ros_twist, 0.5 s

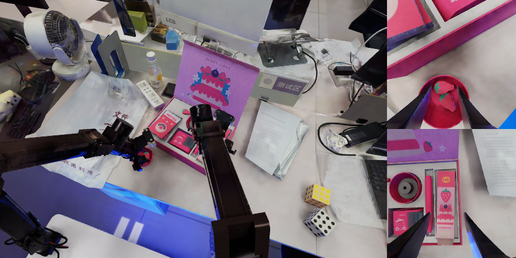R 463 -130 117, 45 -13 -88, -27 -96 0, 59. L 371 125 24, 33 -34 -88, -71 -70 0, 45. Camera 119 -162 756, 50 16 -85, 31 -95 0

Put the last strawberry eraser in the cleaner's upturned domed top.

right_twist: {linear: {x: 0.000, y: 0.000, z: 0.000}, angular: {x: 0.00, y: 0.00, z: 0.00}}
right_gripper: {position: 0.058}
left_twist: {linear: {x: -0.002, y: 0.001, z: 0.083}, angular: {x: 0.00, y: 0.01, z: 0.00}}
left_gripper: {position: 0.045}
